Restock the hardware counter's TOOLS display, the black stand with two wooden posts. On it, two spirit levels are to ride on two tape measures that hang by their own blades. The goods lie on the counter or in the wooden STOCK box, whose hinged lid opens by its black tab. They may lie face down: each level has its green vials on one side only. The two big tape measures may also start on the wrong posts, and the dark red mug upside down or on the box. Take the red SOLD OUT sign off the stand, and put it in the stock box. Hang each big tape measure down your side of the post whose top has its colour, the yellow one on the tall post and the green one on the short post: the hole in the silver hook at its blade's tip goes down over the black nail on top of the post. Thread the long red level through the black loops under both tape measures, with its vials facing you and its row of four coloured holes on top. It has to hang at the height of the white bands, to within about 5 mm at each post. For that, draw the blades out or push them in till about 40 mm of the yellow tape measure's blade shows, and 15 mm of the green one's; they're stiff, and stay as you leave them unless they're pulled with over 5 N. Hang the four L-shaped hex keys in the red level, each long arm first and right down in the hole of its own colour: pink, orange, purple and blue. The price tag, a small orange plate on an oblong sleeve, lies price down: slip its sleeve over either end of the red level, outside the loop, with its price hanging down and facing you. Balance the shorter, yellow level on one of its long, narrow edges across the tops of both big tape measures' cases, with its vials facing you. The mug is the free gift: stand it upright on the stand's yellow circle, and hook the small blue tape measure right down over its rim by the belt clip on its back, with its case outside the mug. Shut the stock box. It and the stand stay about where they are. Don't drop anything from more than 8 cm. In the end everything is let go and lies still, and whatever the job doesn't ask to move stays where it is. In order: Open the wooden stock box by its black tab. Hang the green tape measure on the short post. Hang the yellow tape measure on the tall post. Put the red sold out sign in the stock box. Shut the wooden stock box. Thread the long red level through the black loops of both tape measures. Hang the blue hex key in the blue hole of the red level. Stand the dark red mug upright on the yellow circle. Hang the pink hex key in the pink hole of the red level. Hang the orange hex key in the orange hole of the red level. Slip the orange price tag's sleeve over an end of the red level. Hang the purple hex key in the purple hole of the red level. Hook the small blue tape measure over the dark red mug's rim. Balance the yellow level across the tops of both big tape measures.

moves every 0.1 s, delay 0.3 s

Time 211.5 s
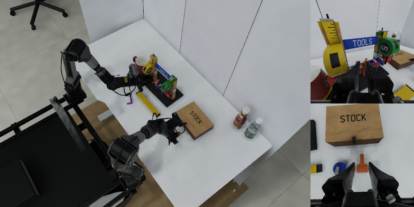C558 R527814393544587524548500412036 L494795469595515526526502403015

L493493497
L496494498
L498494498
L499494498
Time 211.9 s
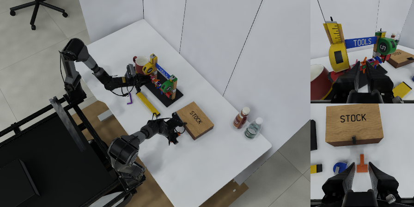C558 R527814393544587524548500412036 L492794468596515526526502403015

L499494498
L499494498
L499496498
L499497499
hold
